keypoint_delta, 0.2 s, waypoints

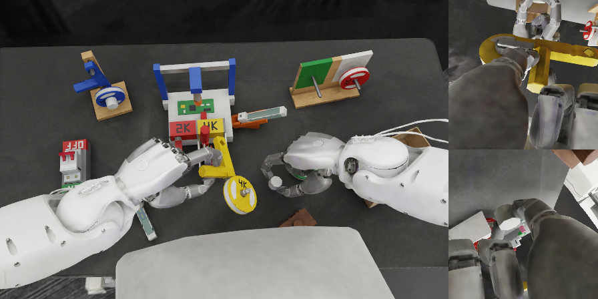R 108 757 226, -47 84 -25, 52 4 -85, 22, tips -38 -79 197, -36 -108 196, -16 -72 106, 1 -77 95, 21 -84 84. L -19 644 213, 78 60 19, 23 -55 80, 17, tips -42 82 195, -41 109 195, -17 71 106, 1 78 96, 18 81 87. Camera 840, 0 93 37, 100 0 0

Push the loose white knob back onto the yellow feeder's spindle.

R513461489463464481445465504t500500500i500500500 L500500500496509486504490514t500500500i500500500
